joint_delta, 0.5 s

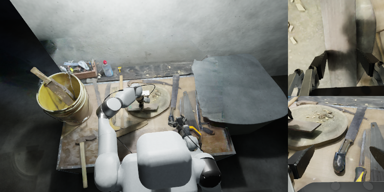R joints -92 72 28 115 14 -25 1, 432 -217 157, 83 10 -55, 14 -99 3, 100. L joints -19 -87 103 -44 -55 18 47, 574 24 73, -1 -13 -99, -100 6 0, 56. Camera -45 55 1454, 46 -3 -88, -9 -100 -1

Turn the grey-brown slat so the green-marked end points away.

L502510496517651322569482
